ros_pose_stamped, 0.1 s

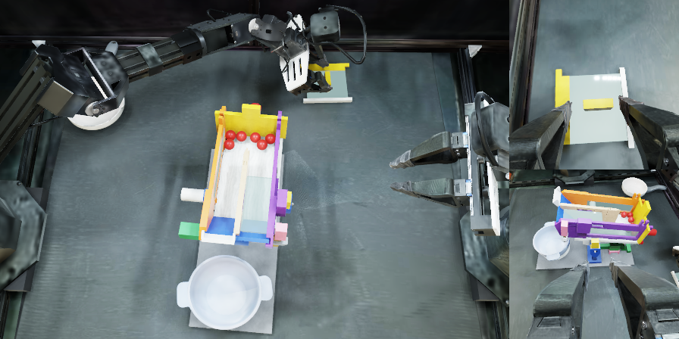R 29 -192 306, 8 87 -48, 100 -8 1, 20. L 336 -142 33, -1 -71 -71, -100 -5 6, 49. Camera -173 -23 868, 35 2 -94, 2 -100 -1
right_pose: {position: {x: 0.0294, y: -0.1915, z: 0.3058}, orientation: {x: -0.633, y: -0.585, z: -0.376, w: 0.342}}
right_gripper: {position: 0.0203}
left_pose: {position: {x: 0.3365, y: -0.1422, z: 0.0328}, orientation: {x: 0.676, y: -0.629, z: 0.258, w: 0.284}}
left_gripper: {position: 0.0488}

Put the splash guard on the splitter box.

right_pose: {position: {x: 0.0293, y: -0.1915, z: 0.3060}, orientation: {x: -0.632, y: -0.585, z: -0.375, w: 0.342}}
right_gripper: {position: 0.0208}
left_pose: {position: {x: 0.3342, y: -0.1453, z: 0.0239}, orientation: {x: 0.677, y: -0.631, z: 0.253, w: 0.283}}
left_gripper: {position: 0.0489}
